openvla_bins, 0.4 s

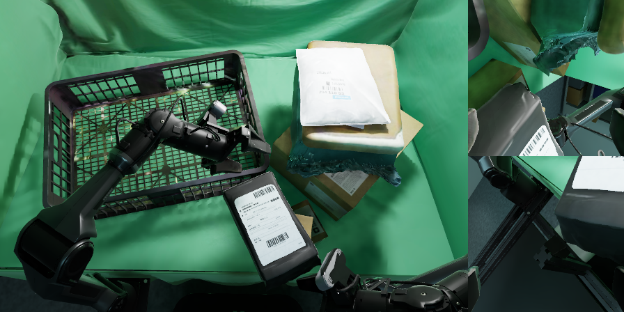R 112 272 586, -77 21 60, 52 -33 79, 100. L 34 4 691, 84 28 48, 55 -40 -73, 100. Camera 886, -2 -40 -92

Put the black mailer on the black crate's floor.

124 120 131 131 128 131 255 131 136 126 128 128 128 255
